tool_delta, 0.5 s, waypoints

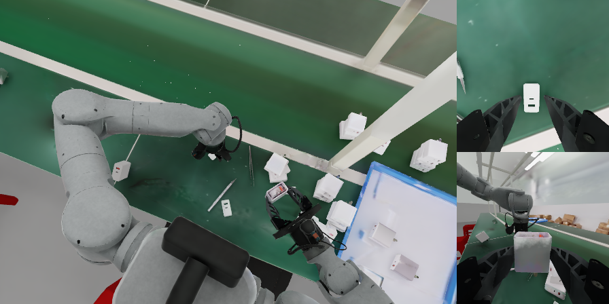R 137 843 137, -54 7 84, 84 0 54, 55. L -45 1001 314, 1 100 0, -68 1 73, 39. Camera 1014, 0 95 30, 100 0 0

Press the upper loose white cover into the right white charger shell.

R500500500500500500460 L498500500500500500501
